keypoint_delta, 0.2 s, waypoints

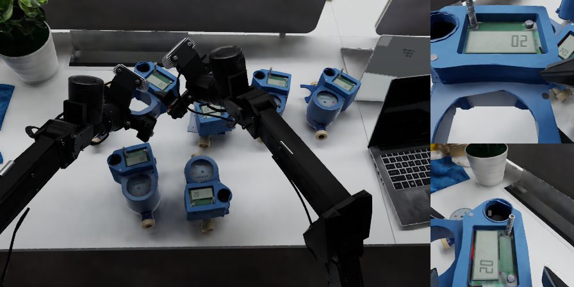R -74 630 513, -76 42 49, 55 3 83, 81. L -147 676 480, 40 59 70, 83 9 -55, 87. Camera 871, 4 87 50, 100 -4 0

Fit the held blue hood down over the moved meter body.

R524479486496497498501496505 L499500500483496513517500490
